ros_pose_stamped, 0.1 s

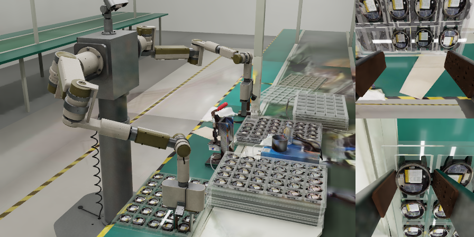R 536 -492 28, 0 0 -100, -100 -4 0, 48. L 564 463 159, 1 0 -100, -2 -100 0, 83. Camera 946 -1677 896, -32 88 -34, 94 34 0
right_pose: {position: {x: 0.5356, y: -0.4916, z: 0.0281}, orientation: {x: -0.721, y: 0.692, z: 0.000, w: 0.003}}
right_gripper: {position: 0.0476}
left_pose: {position: {x: 0.5637, y: 0.4629, z: 0.1586}, orientation: {x: -1.000, y: 0.008, z: -0.006, w: 0.001}}
left_gripper: {position: 0.0835}

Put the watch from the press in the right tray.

right_pose: {position: {x: 0.5320, y: -0.4920, z: 0.0291}, orientation: {x: -0.718, y: 0.696, z: 0.000, w: 0.002}}
right_gripper: {position: 0.0600}
left_pose: {position: {x: 0.5638, y: 0.4629, z: 0.1586}, orientation: {x: -1.000, y: 0.009, z: -0.006, w: 0.001}}
left_gripper: {position: 0.0840}
